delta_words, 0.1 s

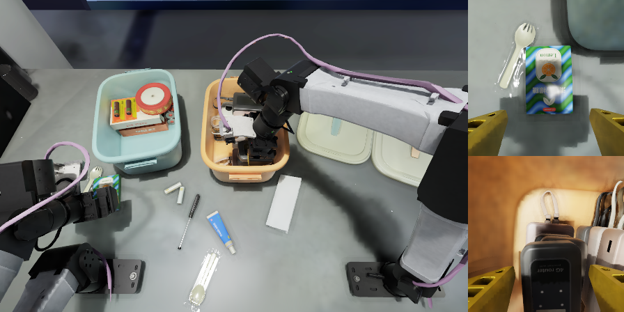R 41 506 307, -31 95 2, -11 -6 99, 72. L -348 534 171, -10 88 47, 98 0 20, 82. Camera 608, 0 87 49, 100 0 0

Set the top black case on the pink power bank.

R right 1 down 9 near 1 tipaway 0 close 8 L right 0 close 1
